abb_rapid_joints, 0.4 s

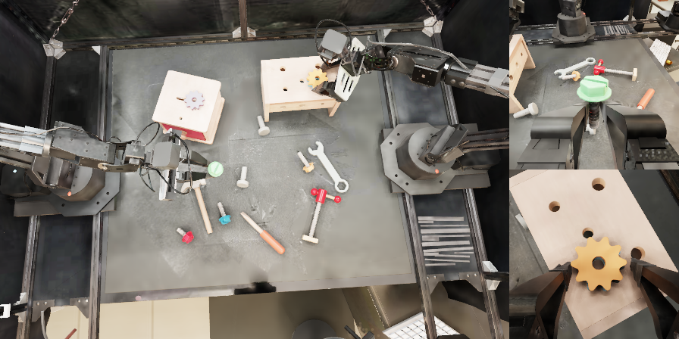R joints -42 -22 49 20 29 -31, 198 -189 142, 26 55 -79, 91 -41 1, 59. L joints -8 -25 57 -15 -6 17, -40 92 196, -10 -90 -43, -99 11 -1, 9. Camera -216 2 931, 23 -1 -97, -6 -100 0
T_ROB_R: MoveAbsJ [-41.7,-22.4,48.5,19.8,28.6,-30.8], vmax, fine, tool0;
T_ROB_R: g_MoveTo 59.4;
T_ROB_L: MoveAbsJ [-8.4,-25.1,56.6,-15.1,-5.8,17.5], vmax, fine, tool0;
T_ROB_L: g_MoveTo 9.4;

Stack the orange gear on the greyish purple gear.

T_ROB_R: MoveAbsJ [-41.4,-22.6,47.9,20.1,28.8,-31.2], vmax, fine, tool0;
T_ROB_R: g_MoveTo 59.5;
T_ROB_L: g_MoveTo 0.0;
